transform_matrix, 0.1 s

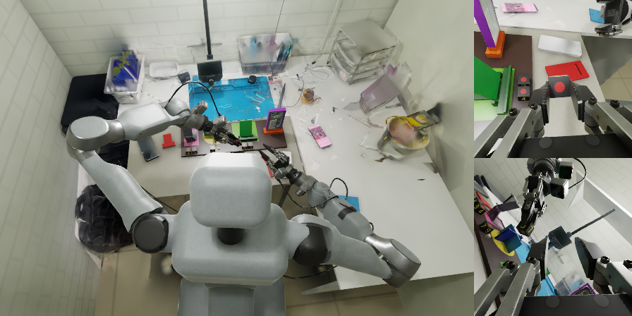R 419 -109 175, 60 77 22, 29 -47 83, 36. L 471 2 137, -7 -78 -62, -97 -10 23, 23. Camera -187 -14 1140, 50 1 -87, 4 -100 1
right matrix: -0.742 0.290 0.604 0.419 0.441 -0.468 0.766 -0.109 0.506 0.834 0.220 0.175; gripper: 0.036
left matrix: 0.247 -0.967 -0.066 0.471 -0.612 -0.103 -0.784 0.002 0.751 0.234 -0.617 0.137; gripper: 0.023

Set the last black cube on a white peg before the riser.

right matrix: -0.742 0.290 0.605 0.419 0.441 -0.468 0.766 -0.108 0.506 0.834 0.219 0.175; gripper: 0.037
left matrix: 0.199 -0.980 -0.030 0.485 -0.771 -0.138 -0.622 0.034 0.605 0.147 -0.783 0.114; gripper: 0.000
